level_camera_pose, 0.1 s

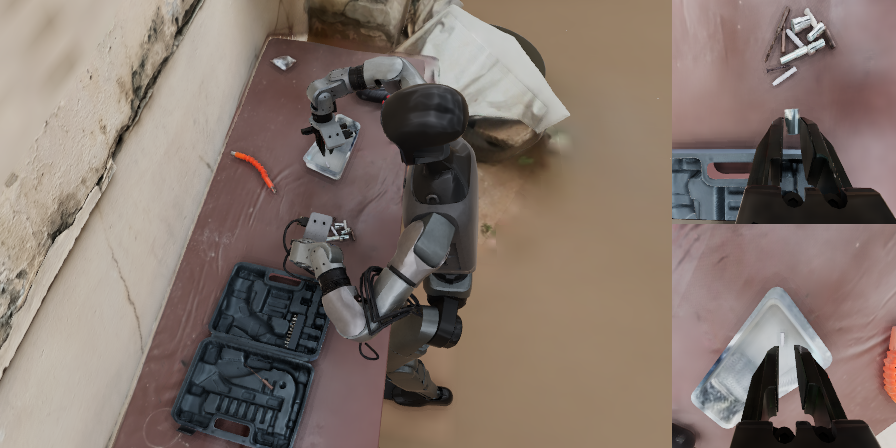R -17 1046 941, 8 98 -17, -93 2 -36, 13. L -32 1057 628, 14 87 47, 96 0 -29, 14. Camera 1119, 1 83 56, 100 -1 0
R496761485508598483407502464013 L492764407514587547596500471014

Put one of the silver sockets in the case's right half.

R496762478509598480406502465012 L484763401510586549598500480000
